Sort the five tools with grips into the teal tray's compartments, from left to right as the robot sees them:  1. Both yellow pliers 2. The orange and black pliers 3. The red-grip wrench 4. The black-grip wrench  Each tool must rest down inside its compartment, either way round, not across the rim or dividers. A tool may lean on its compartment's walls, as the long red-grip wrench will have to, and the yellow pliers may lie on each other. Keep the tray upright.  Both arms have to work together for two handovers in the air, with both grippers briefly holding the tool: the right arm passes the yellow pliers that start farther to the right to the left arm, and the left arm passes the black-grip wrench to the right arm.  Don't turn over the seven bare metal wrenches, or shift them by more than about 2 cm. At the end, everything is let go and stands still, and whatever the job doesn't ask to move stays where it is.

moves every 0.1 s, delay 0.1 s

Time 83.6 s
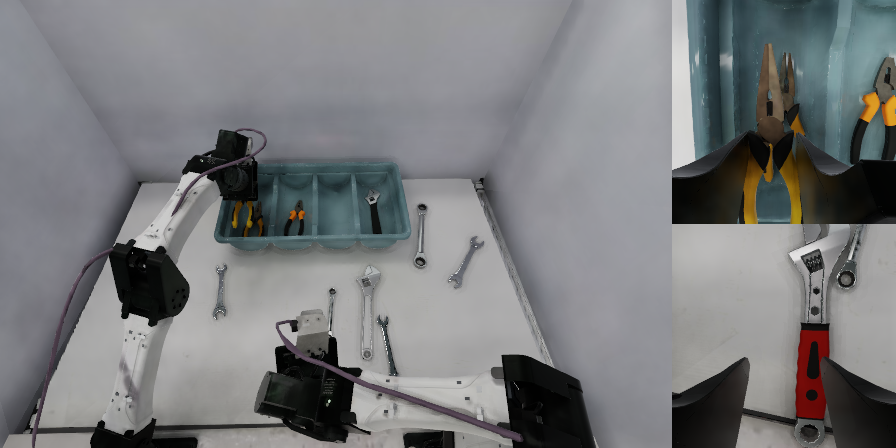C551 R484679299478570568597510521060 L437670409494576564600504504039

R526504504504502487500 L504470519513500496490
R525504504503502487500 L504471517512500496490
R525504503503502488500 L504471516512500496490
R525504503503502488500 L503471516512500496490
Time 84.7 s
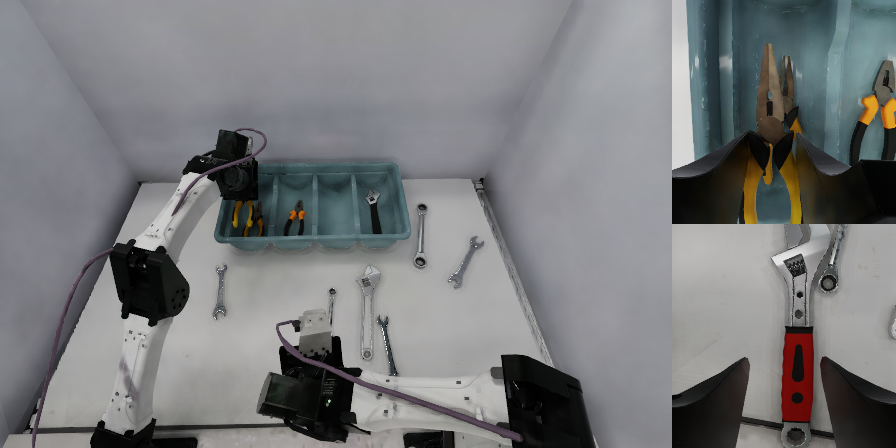C551 R487680300483569570598503520060 L438670409495575566600504504039

R510502500500500495500 L503472515511500496490
R509502500500500495500 L503472515511500497490
R509502499500500495500 L503472515511500497490
R508502499499500496500 L503472515511500496490
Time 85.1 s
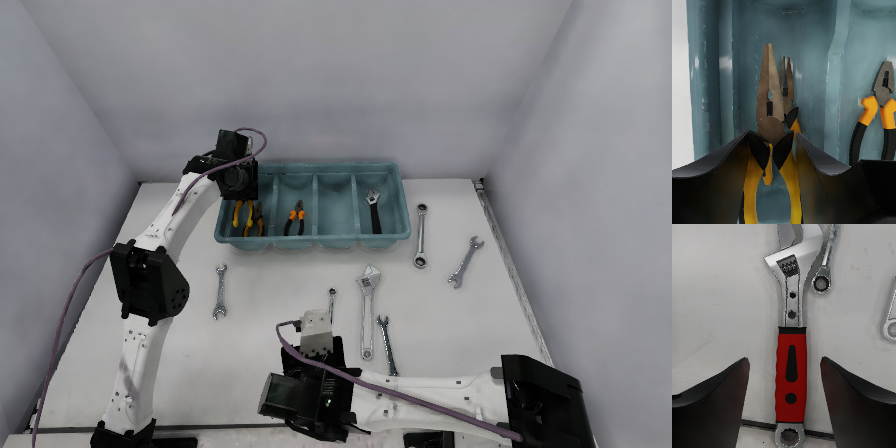C551 R488680301485569571598502520060 L438670410495575566600504504039

R508502499499500496500 L503472515511500496490
R508502499499500496500 L503472515511500496490
R508502499499500496500 L503472515511500497490
R508502499499500496500 L503472515511500496490
R508502499499500496500 L503473514511500497490
R508502499499500496500 L503473514511500497490
R507502499499500496500 L503473514511500497490
R505501499 L503474513510500497490
R503501499 L503474512510500497490
L503475512509500497490
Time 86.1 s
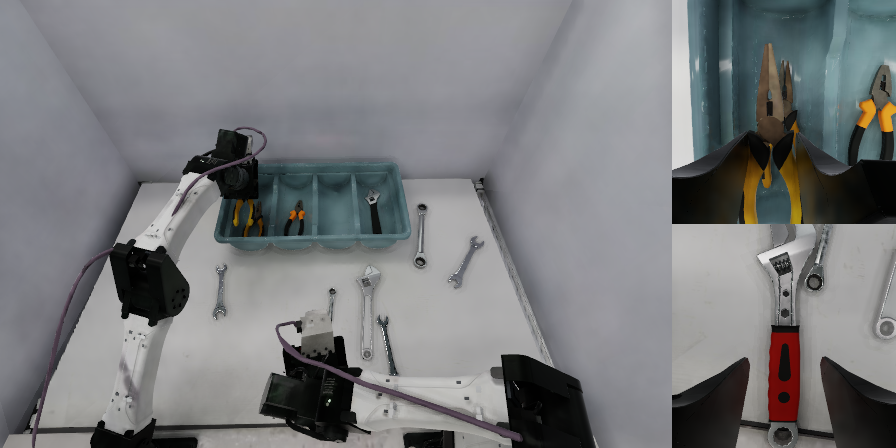C551 R490680301487570570598499520060 L438669410495574567600503504039

L502475512509500497490
L500500500500500500490
L500500500
hold
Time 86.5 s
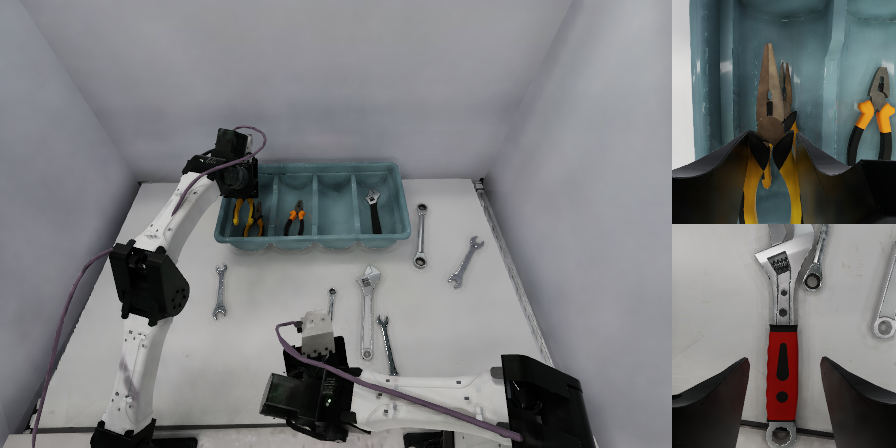C551 R490680301487570570598498520060 L438669410495574567600503504039

L501498502
L501495505503500499490
L502491507505500499490
L502490507505500499490
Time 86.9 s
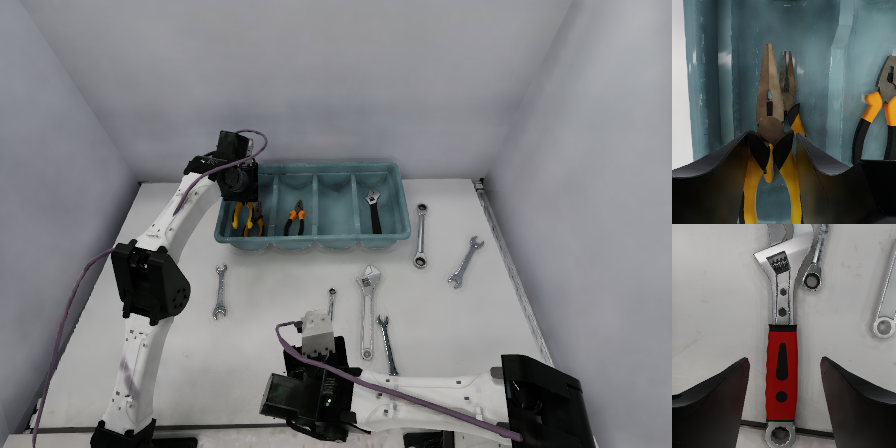C551 R490680300487570570598498520060 L437671409494577564600505504039

L502490507505500499490
R500507502501501500500 L502490507505500499490
R500514504502502500500 L502490507505500499490
R501524507503503500500 L502490507505500498490
R502530509504505501500 L502490507505500498490
R500526510505505503500 L502491506504500499490
R496520510505505505500 L502490505504500499490
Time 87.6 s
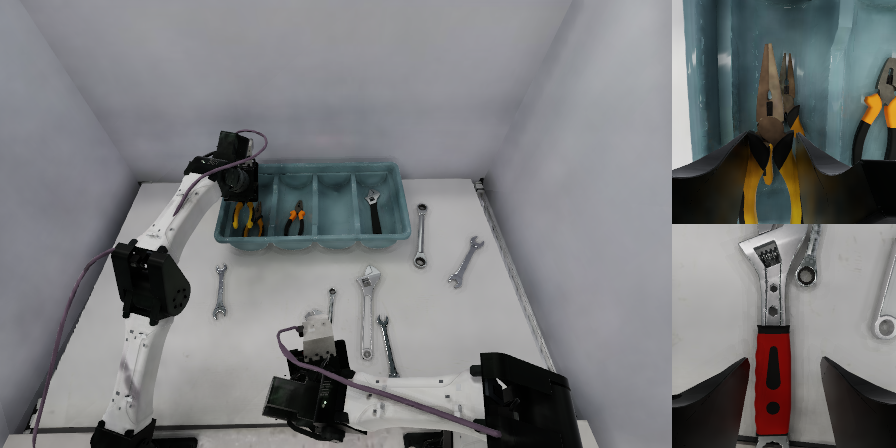C551 R492688301492570571598493518060 L437671409494576564600504504039

R493514510505505506500 L502490505504500499490
R493511510505505506500 L502490505504500499490
R494510509504504505500 L502490505504500499490
R496509507504503505500 L502490505504500499490
